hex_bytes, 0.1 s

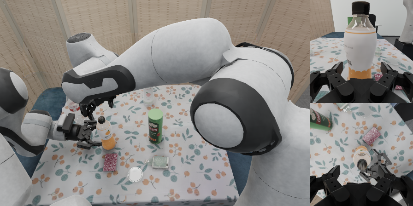R -217 585 522, -1 100 3, -69 1 -72, 85. L -244 744 518, 98 21 1, 1 -2 -100, 85. Camera 832, 0 71 70, 100 0 0

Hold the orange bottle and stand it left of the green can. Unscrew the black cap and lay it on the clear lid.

8037FF82D7FC7F780B00080480281A8077FD7FC00B
